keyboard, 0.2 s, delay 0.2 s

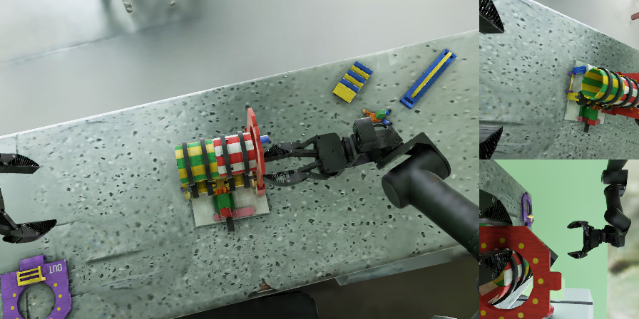R 56 869 269, -98 0 -20, -20 -1 98, 31. L -352 807 196, 52 82 24, 41 1 -91, 105. Camera 1018, 0 95 31, 100 0 0

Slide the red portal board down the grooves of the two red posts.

R> f6 x31
